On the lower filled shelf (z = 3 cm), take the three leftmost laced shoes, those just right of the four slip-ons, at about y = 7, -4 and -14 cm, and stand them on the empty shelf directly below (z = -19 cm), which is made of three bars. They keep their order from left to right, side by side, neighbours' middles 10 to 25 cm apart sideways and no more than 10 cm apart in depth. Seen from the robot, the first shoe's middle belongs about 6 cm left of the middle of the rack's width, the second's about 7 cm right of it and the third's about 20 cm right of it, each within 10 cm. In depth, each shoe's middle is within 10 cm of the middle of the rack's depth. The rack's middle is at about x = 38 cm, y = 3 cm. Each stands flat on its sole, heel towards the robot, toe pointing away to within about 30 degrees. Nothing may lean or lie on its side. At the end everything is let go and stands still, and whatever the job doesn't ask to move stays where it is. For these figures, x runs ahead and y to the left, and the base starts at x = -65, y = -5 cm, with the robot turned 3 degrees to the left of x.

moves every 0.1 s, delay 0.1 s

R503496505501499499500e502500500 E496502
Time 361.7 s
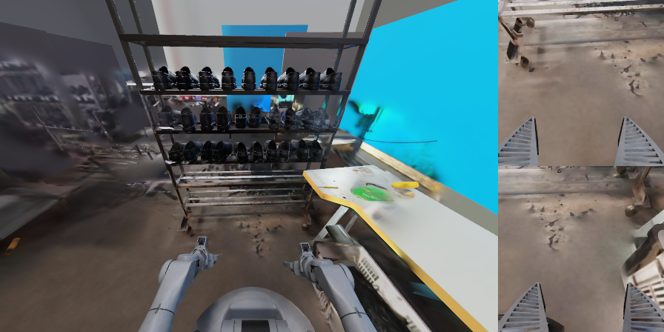C533 R566718343498589546600500503119e555608229 L448713350500586552600500500119e438608230 E500533

R510483517504494495500e509501500
R517464535508488490500e518502501
R521446549512483485500e527502502
R520430557514479481500e535501502
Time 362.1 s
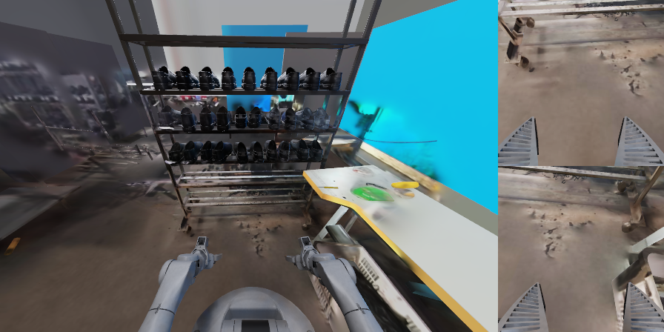C533 R570708352501585553599490514119e560608229 L448713350500586552600500500119e438608230 E500533

R513416559516475478500e541500503
R503406555517473476500e547497504
R490402545516471474500e551493505
R478402533515470473500e553489507
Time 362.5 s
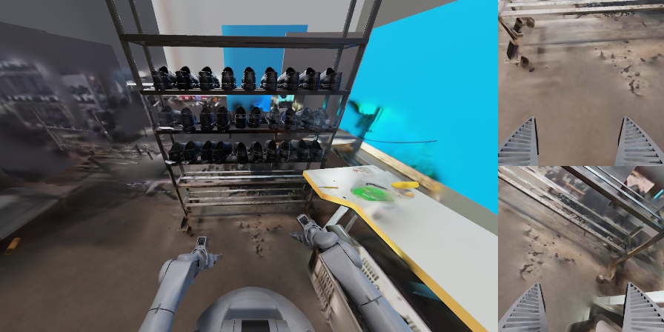C533 R572674374503570571580455541119e576608231 L448713350500586552600500500119e438608230 E500533

R470407519514471473500e554484507
R464416505513472474500e553480507
R462427493511474476500e550477507
R463438483509477478500e546474507
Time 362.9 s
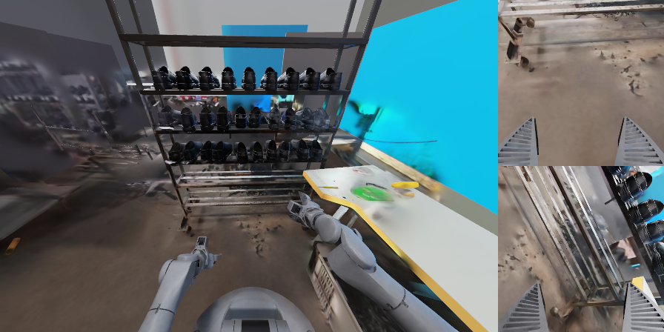C533 R559638380494556583537424554119e596601233 L448713350500586552600500500119e438608230 E500533

R467449477508480480500e540474507
R473460476507484483500e534475506
R479470477505487486500e527478505
R487478483503491490500e520482504
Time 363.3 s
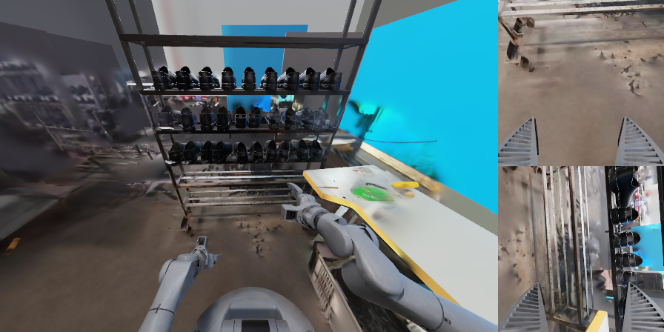C533 R545619370486549586501413550119e611592235 L448713350500586552600500500119e438608230 E500533

R492488489502495494500e512489503
R497495496501498498500e505495501
R500498500
hold
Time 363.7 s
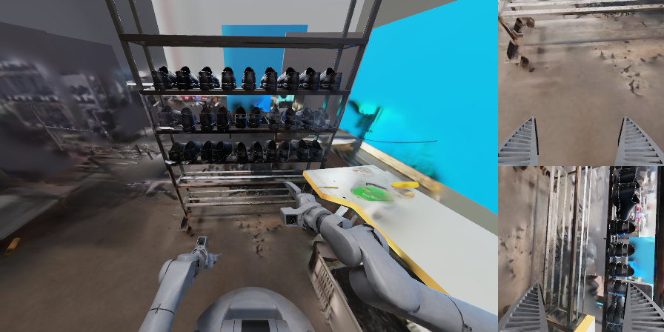C533 R543614367484548586491412548119e616588236 L448713350500586552600500500119e438608230 E500533

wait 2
B504503500
B508505500
B513508500
B516510500
B518511500
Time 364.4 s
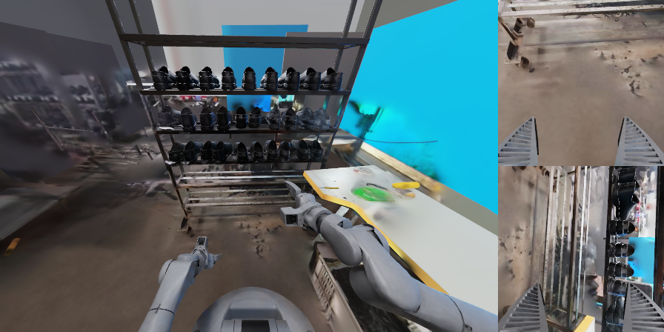C533 R542614367484548586491412548119e616588237 L447713351500586552600500500119e438608231 E500533

B518512500
B519512500
B519512500
B519512500
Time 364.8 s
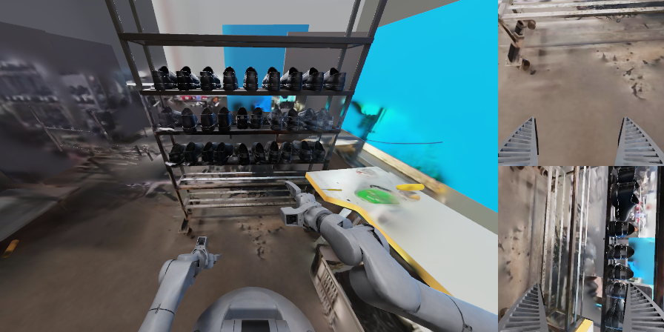C533 R545608366483548586491412548119e618582235 L449707350500586552600500500119e440602229 E500533

B519512500
B518512500
B518512500
B518512500
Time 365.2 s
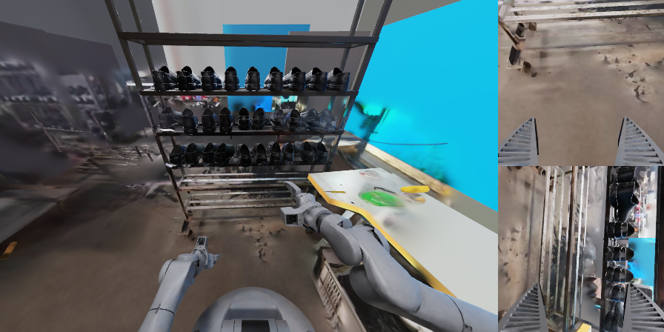C533 R540617366485548586492412548119e612590235 L445716351500586552600500498119e434610231 E500533

B519512500
B519512500
B519512500
B519512500
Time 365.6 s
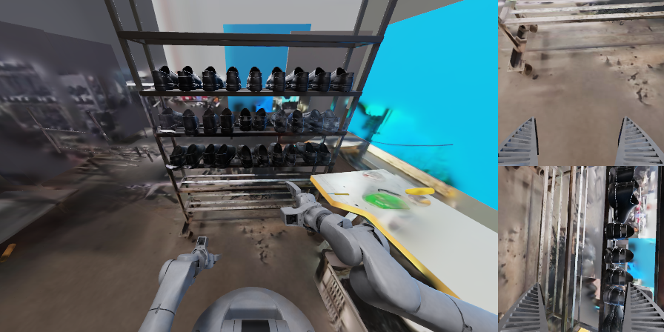C533 R542618366484548586491412548119e615592236 L447717350500586552600500499119e437612230 E500533

B519512500
B518512500
B518512500
B518512500
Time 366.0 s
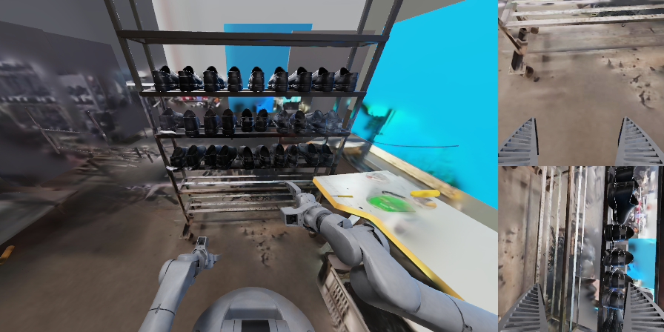C533 R543614368484548586492412548119e616588237 L448713352500586552600500499119e438608231 E500533

B518512500
B519512500
B519512500
B519512500
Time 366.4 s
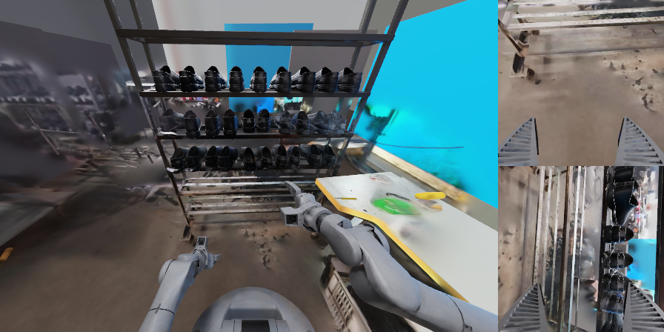C533 R542613365484548586492412548119e615587234 L447712350500586552600500499119e437607229 E500533

B519512500
B519512500
B519512500
B518512500
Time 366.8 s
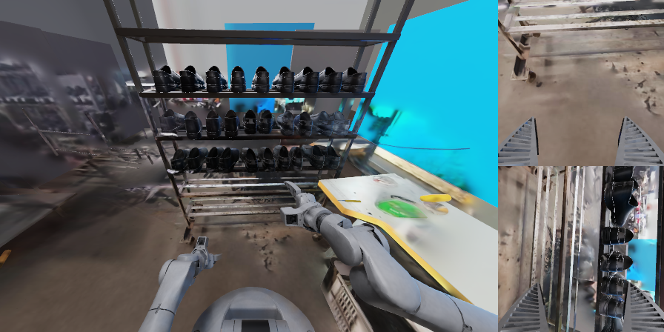C533 R541615365483548586491412548119e614589235 L446714349500586552600500500119e436609229 E500533

B518512500
B518512500
B519512500
B519512500
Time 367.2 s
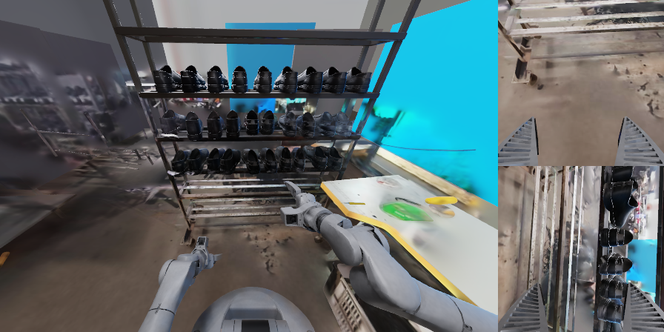C533 R543614368484548586492412548119e615588237 L447713352500586552600500499119e438608231 E500533

B519512500
B519512500
B519512500
B518512500
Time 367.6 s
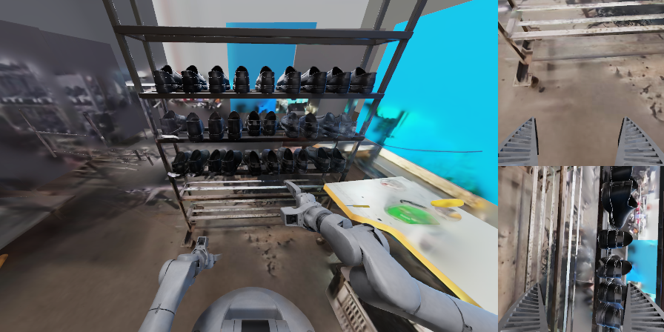C533 R542614366483548586491412548119e616588236 L447713350500586552600500500119e438608229 E500533

B518512500
B518512500
B518511500
B519511500
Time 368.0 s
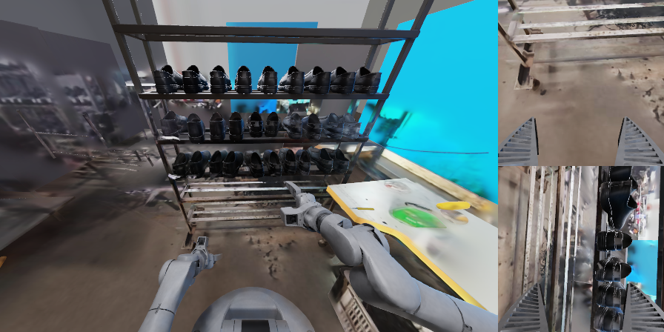C533 R544616365484548586492412548119e616590234 L448715349500586552600500499119e438610229 E500533

B519512500
B519512500
B519512500
B519512500
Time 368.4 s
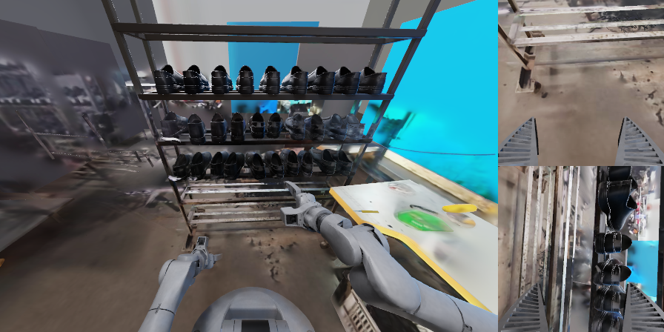C534 R541617367483548586491412548119e615591237 L446716350500586552600500500119e437611230 E500533

B519512500
B518512500
B518512500
B518512500
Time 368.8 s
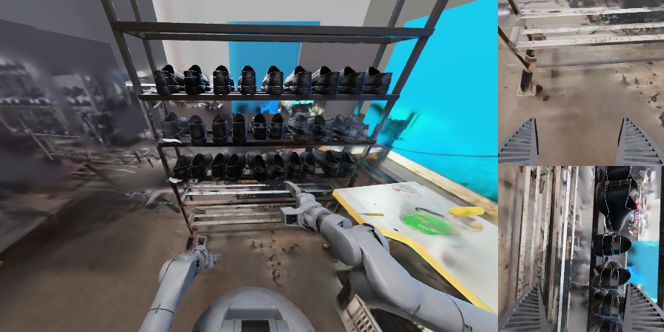C533 R542613366483548586491412548119e616587236 L447712349499586552600500500119e439607229 E500533

B519512500
B519512500
B519512500
B519512500
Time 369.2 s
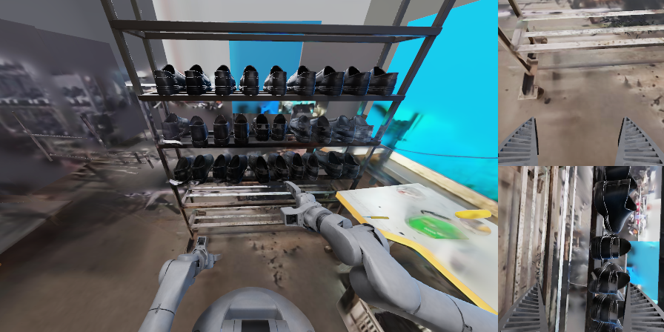C533 R540616365483548586491412548119e613590235 L445715349500586552600500500119e435610228 E500533

B519512500
B518512500
B518512500
B518512500
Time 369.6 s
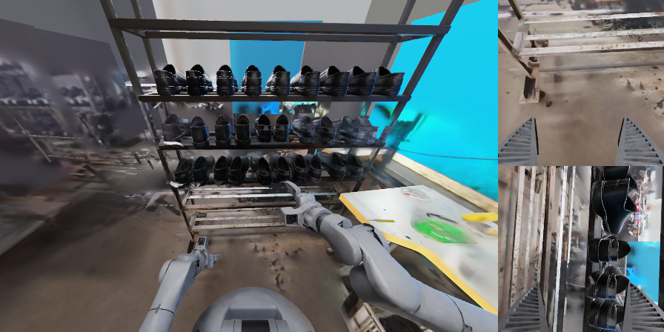C533 R544612366484548586492412548119e617586235 L449711351500586552600500499119e439606230 E500533

B518512500
B519512500
B519512500
B519512500
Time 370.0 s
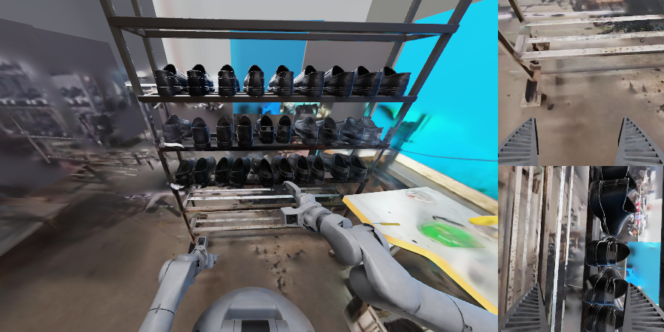C533 R542620370483548586491412548119e617594240 L448719353499586552600500500119e439614233 E500533

B519512500
B519512500
B519512500
B518512500
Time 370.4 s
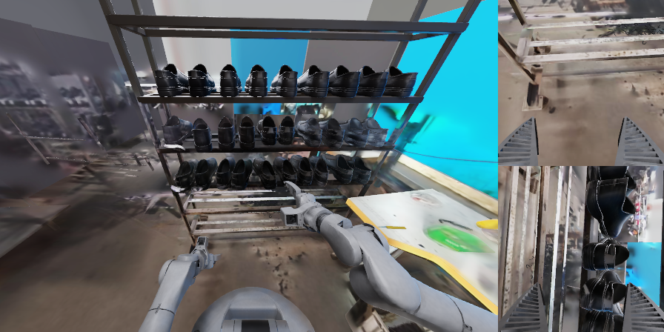C533 R543617368484548586492412548119e615591237 L448716352500586552600500499119e437611232 E500533

B518512500
B518512500
B518512500
B519512500
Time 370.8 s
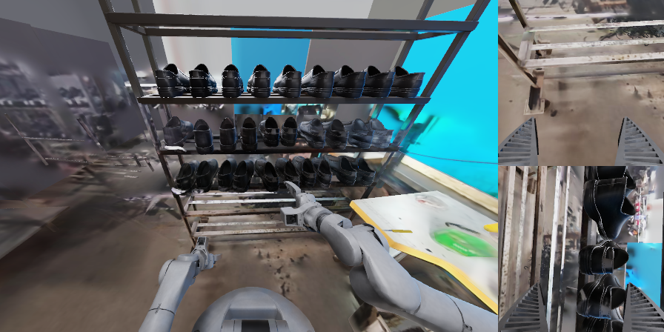C533 R541613368484548586492412548119e613587236 L446712352500586552600500499119e435607232 E500533

B519512500
B519512500
B519512500
B519511500
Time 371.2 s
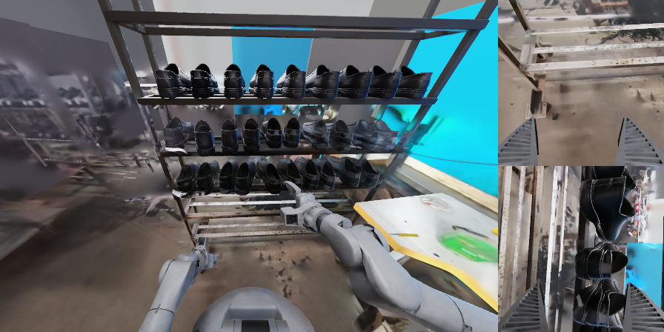C533 R537612366484548586491412548119e611585235 L442711350500586552600500500119e433605230 E500533

B519511500
B519512500
B518512500
B518512500
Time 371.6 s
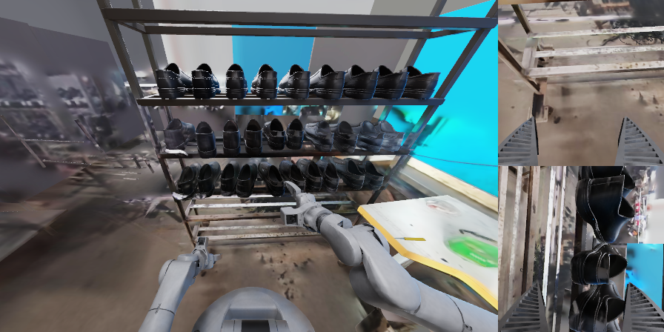C532 R544614370483548586491412548119e618588240 L449713354500586552600500500119e440608233 E500533

B518512500
B518512500
B519512500
B519512500
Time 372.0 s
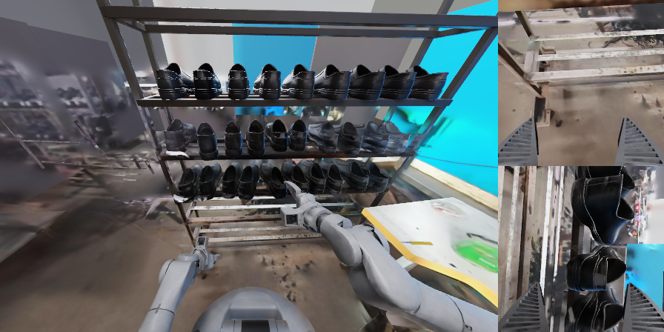C533 R541615365484548586491412548119e614588234 L446714349500586552600500499119e437608229 E500533

B519512500
B515509500
B510507500
B506504500
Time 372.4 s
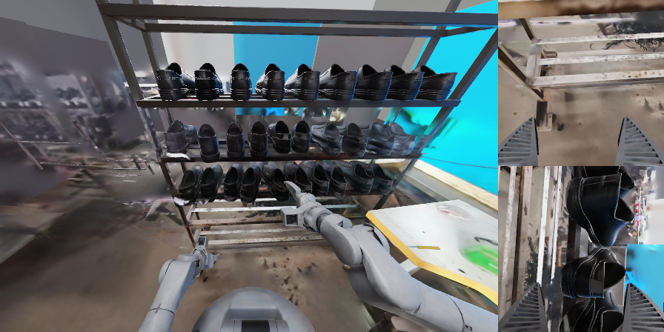C533 R541615368483548586491412548119e614589237 L446714351500586552600500500119e436609231 E500533

hold
hold
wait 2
R501503505503500500500
R501506510506500501500
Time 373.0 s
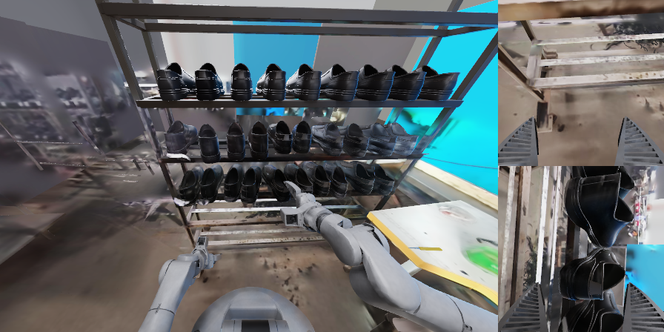C532 R543612368484547587492412547119e615587237 L448712352500586552600500499119e438607232 E500533

R502511510506500501500
R502510509505500501500
R502509509505500500500
R502508509505501500500
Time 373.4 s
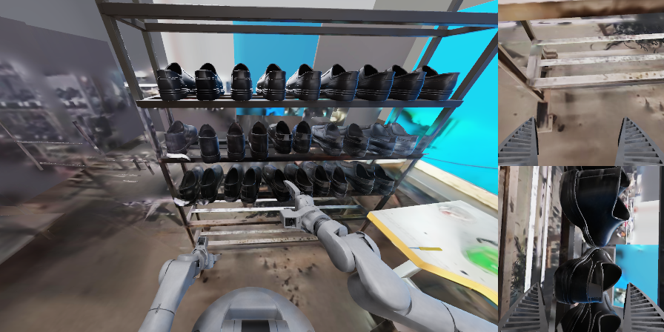C532 R543614373483539591493408538119e614587233 L448712352500586552600500499119e438607232 E500533

R501509507504500501500
R500507506503500501500
R502507506503500500500
R501505505503500500500
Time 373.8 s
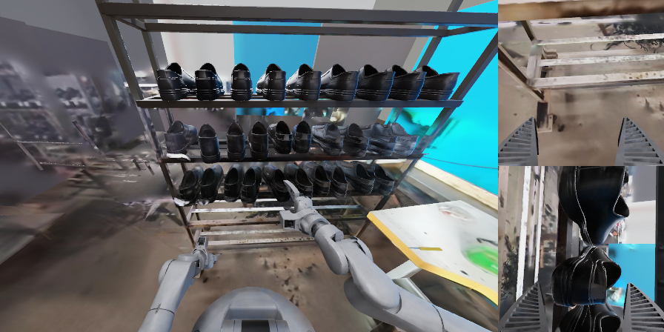C532 R543616376483533593494406532119e612589232 L448712352500586552600500499119e438607232 E500533

R500507503502500501500
R499507503
R500507503502500500500
R500505503
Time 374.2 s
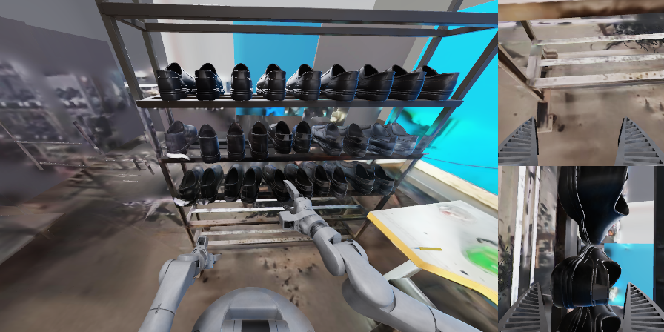C532 R544617378483528594495404528119e611590231 L448712352500586552600500499119e438607232 E500533

R499505502501500500500
R499504503502500500500
R499504503
R499503502501500500500
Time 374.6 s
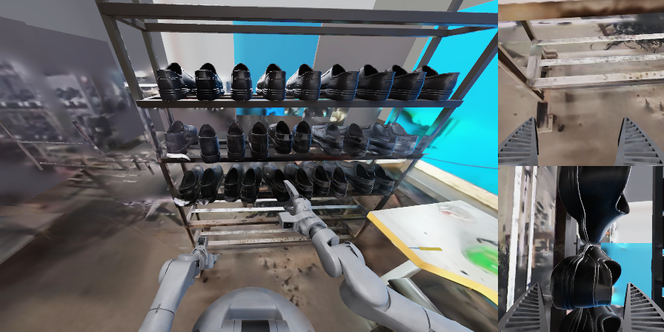C532 R544619379483527595495404526119e609591231 L448712352500586552600500499119e438607232 E500533

R499502502502500501500
R499503502
R500505502
R500504502501500500500
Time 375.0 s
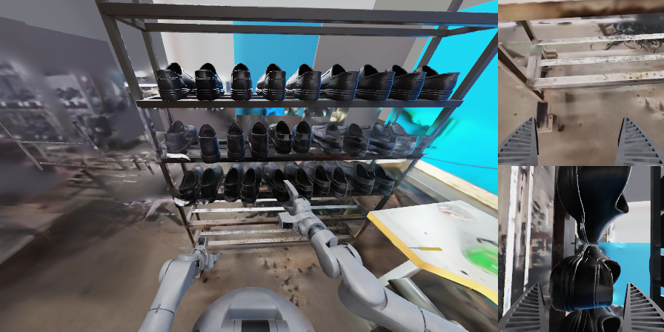C532 R544619380483525595496403524119e609592230 L448712352500586552600500499119e438607232 E500533

R500502502
R499503502
R499503502501499500500
R499503502
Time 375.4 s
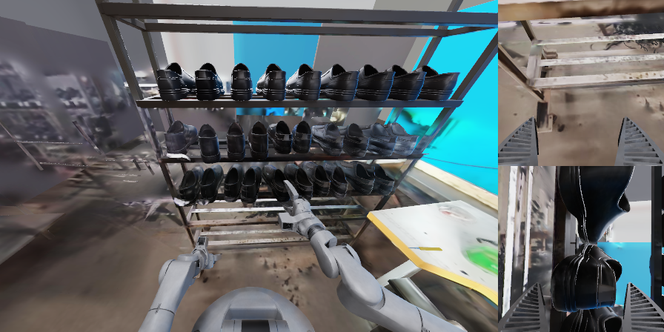C532 R544619381483523596496403523119e608592230 L448712352500586552600500499119e438607232 E500533

R500503502501500500500
R501502502
R500502502501500500500
R499502501
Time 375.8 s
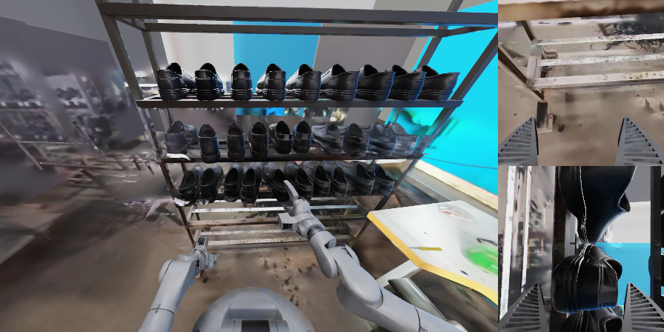C532 R544620382483521596496402521119e607593230 L448712352500586552600500499119e438607232 E500533

R499502500
R498501500
R499501500
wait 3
R499501500500500500460
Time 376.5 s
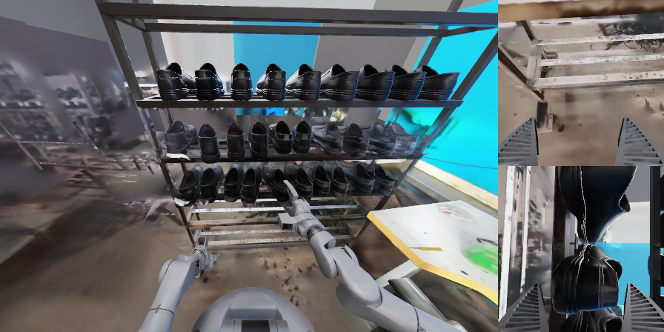C532 R544620382483521596496402521119e607593230 L448712352500586552600500499119e438607232 E500533

R500501500500500500460
R500500500500500500460
R500500500500500500460
R500500500500500500460
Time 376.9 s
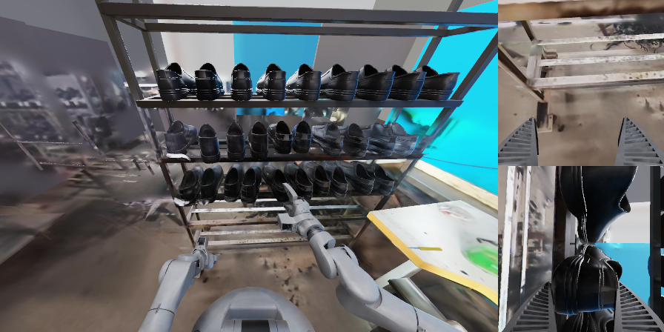C532 R544620382483521596496402521091e607593231 L448712352500586552600500499119e438607232 E500533

R500500500500500500460
R501495497
R501490494
R502486493
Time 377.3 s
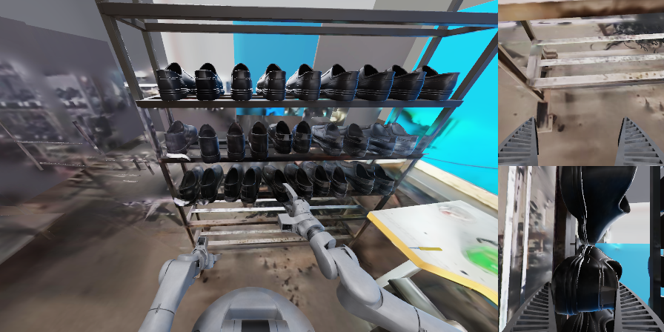C532 R544620381482522596496402521091e608592230 L448712352500586552600500499119e438607232 E500533

R502483494
R502487497
R503491500
R503493502
